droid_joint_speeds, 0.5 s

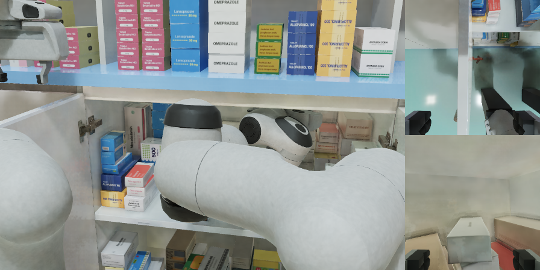R joints 64 94 -80 -102 32 198 111, 778 -161 275, 92 -39 -2, -39 -92 -6, 78. L joints -42 -73 41 -140 41 76 29, 266 386 436, -1 0 -100, 0 -100 0, 78. Camera -450 -141 563, 93 20 -29, 21 -98 0

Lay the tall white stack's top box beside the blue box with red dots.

[-0.06, 0.04, -0.05, 0.13, 0.01, -0.11, 0.02, 0.00, 0.00, 0.00, 0.00, 0.00, 0.00, 0.00, 0.00, 0.00]
